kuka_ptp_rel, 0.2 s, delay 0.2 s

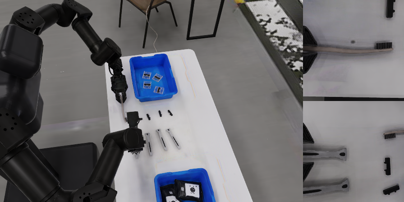R joints -50 -41 75 -109 -15 55 43, 383 -65 47, 1 37 -93, 100 -4 0, 29. L joints -56 63 -88 -116 14 47 -42, 339 236 21, 0 -18 -98, -100 -5 1, 10. Camera 377 -625 1163, 9 59 -81, 99 -16 0

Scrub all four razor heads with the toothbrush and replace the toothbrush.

R: GRIP(29.6)
L: PTP_REL {A1 0.06, A2 -0.12, A3 0.03, A4 -0.21, A5 -0.17, A6 0.41, A7 0.19}
L: GRIP(25.1)
